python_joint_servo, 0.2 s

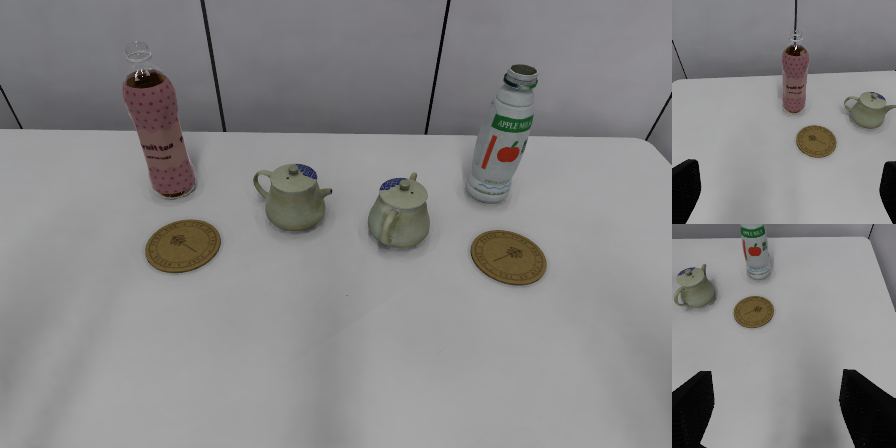R joints 7 18 -39 -4 62 6, 139 -308 303, 82 4 -57, 2 -100 -4, 70. L joints -4 17 -33 -2 43 2, 178 291 316, 91 -8 -42, -9 -100 1, 99. Camera 27 4 442, 73 -1 -68, 0 -100 2
right.servo_j([0.114, 0.321, -0.686, -0.077, 1.075, 0.106])
right.gripper.move(0.070)
left.servo_j([-0.072, 0.296, -0.578, -0.031, 0.755, 0.029])
left.gripper.move(0.099)

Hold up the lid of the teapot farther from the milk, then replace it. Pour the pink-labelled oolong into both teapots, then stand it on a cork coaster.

right.servo_j([0.138, 0.493, -0.791, -0.063, 1.007, 0.081])
left.servo_j([-0.079, 0.471, -0.610, -0.021, 0.577, 0.016])
